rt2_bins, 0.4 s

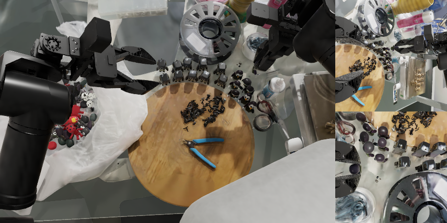R 503 -259 58, -6 24 -97, 95 -28 -12, 20. L 445 62 236, 0 -82 -58, -100 0 0, 51. Camera 153 77 884, 28 -5 -96, -16 -99 0

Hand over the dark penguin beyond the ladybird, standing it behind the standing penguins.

0 128 128 121 128 128 128 255 128 128 128 128 128 127 115
